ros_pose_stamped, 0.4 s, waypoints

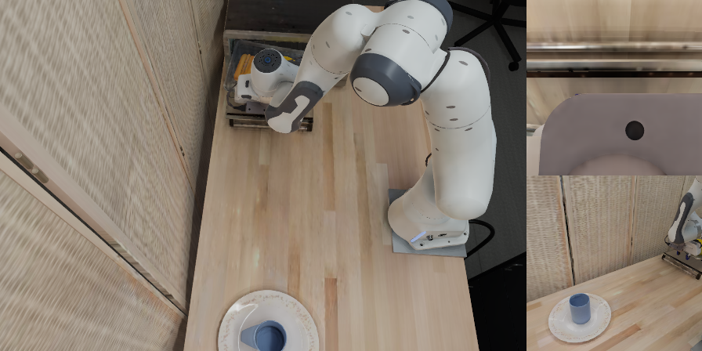R 448 -338 78, 1 -26 -97, 100 0 1, 55. Camera 412 447 1127, 3 -45 -89, -100 -7 0
pose: {position: {x: 0.4481, y: -0.3377, z: 0.0778}, orientation: {x: 0.700, y: 0.701, z: -0.091, w: 0.096}}
gripper: {position: 0.0548}

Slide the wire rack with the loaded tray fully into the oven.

pose: {position: {x: 0.4212, y: -0.3676, z: 0.0853}, orientation: {x: 0.689, y: 0.710, z: -0.103, w: 0.105}}
gripper: {position: 0.0538}
